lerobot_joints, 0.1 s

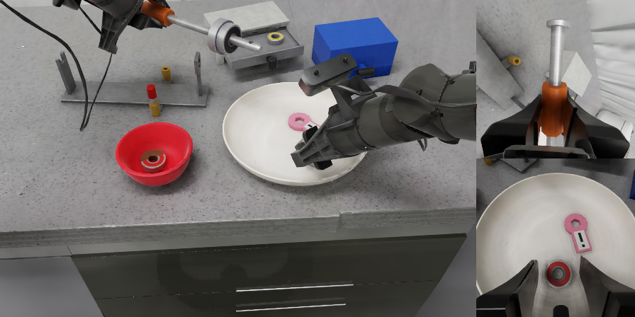R joints 17 77 -39 34 17 -44, 317 -155 42, 57 34 -74, 52 -85 1, 49. L joints -18 111 -106 -20 46 -62, 501 71 148, 57 -43 -70, 56 -43 71, 24. Camera -133 -34 480, 69 -1 -72, -4 -100 -2
{"right_j1.pos": 17.0, "right_j2.pos": 76.9, "right_j3.pos": -38.5, "right_j4.pos": 34.5, "right_j5.pos": 17.1, "right_j6.pos": -43.9, "right_grip.pos": 49, "left_j1.pos": -18.3, "left_j2.pos": 111.0, "left_j3.pos": -106.1, "left_j4.pos": -20.3, "left_j5.pos": 46.2, "left_j6.pos": -62.3, "left_grip.pos": 24}

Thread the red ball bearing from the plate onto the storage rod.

{"right_j1.pos": 16.9, "right_j2.pos": 78.6, "right_j3.pos": -38.1, "right_j4.pos": 35.3, "right_j5.pos": 16.7, "right_j6.pos": -45.0, "right_grip.pos": 48, "left_j1.pos": -18.3, "left_j2.pos": 111.0, "left_j3.pos": -106.1, "left_j4.pos": -20.3, "left_j5.pos": 46.2, "left_j6.pos": -62.3, "left_grip.pos": 0}
